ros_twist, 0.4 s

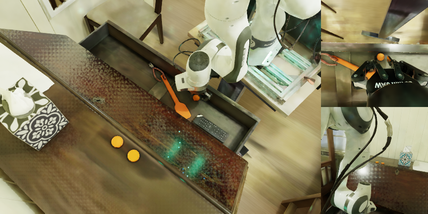R 282 -41 -104, -20 -5 -98, -20 98 0, 43. Camera 767 258 885, -29 -33 -90, -76 65 0

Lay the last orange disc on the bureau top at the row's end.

twist: {linear: {x: -0.006, y: 0.000, z: -0.024}, angular: {x: 0.00, y: 0.00, z: 0.00}}
gripper: {position: 0.044}
